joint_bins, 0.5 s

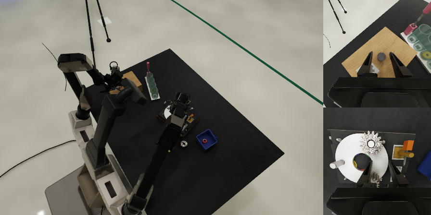R joints 37 124 -130 48 -26 10, 464 -64 56, 37 11 -92, 28 -96 0, 46. L joints -17 65 -19 -26 48 -36, 282 389 119, 61 55 -57, 67 -74 0, 51. Camera 47 -473 1038, 30 46 -84, 83 -56 -1

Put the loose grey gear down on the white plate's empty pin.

128 131 117 134 128 128 144 128 128 128 128 128 128 130
